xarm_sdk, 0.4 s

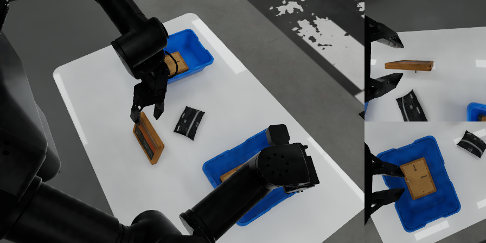R 541 -375 141, 7 16 -98, 92 -38 0, 31. L 311 -7 164, -26 -9 -96, 96 2 -27, 65. Camera 203 -455 934, 24 43 -87, 87 -50 -1
right.set_servo_cartesian([541.3, -374.6, 140.9, 179.7, -10.4, 67.6])
right.set_gripper_position(261)
left.set_servo_cartesian([311.1, -7.0, 164.1, -164.5, 4.9, 92.7])
left.set_gripper_position(556)

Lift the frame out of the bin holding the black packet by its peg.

right.set_servo_cartesian([536.3, -374.7, 136.5, 179.5, -5.3, 86.1])
right.set_gripper_position(266)
left.set_servo_cartesian([313.1, -6.2, 164.3, -164.8, 4.8, 92.5])
